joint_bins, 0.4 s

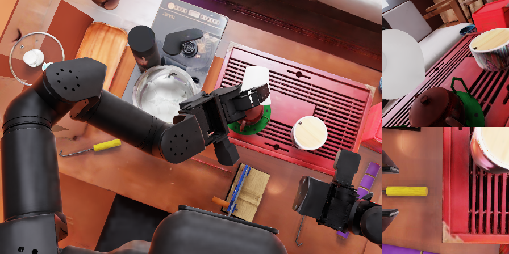R joints 9 -70 41 -121 -111 28 -56, 222 -289 87, 10 -2 -99, -11 -99 1, 45. L joints -71 25 -129 -109 -36 49 -10, 448 -64 189, 64 -59 -50, 1 66 -75, 73. Camera 156 37 1252, 15 3 -99, 21 -98 0

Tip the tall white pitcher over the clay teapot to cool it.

128 128 128 128 128 128 128 113 130 129 130 128 130 128 130 79
